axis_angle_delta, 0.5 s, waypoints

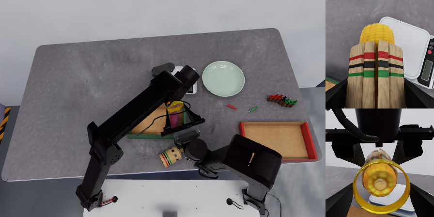R 311 -31 171, 95 30 11, 30 -95 0, 67. L 414 4 173, 59 18 -78, 31 -95 2, 58. Camera 0 -14 878, 41 4 -91, -2 -100 -5

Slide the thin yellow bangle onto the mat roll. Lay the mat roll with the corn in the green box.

right position: 3.0 1.1 -0.3; rotation: -0.65 0.72 0.23 0.2; gripper: 5.6
left position: 0.0 0.0 0.0; gripper: 4.5
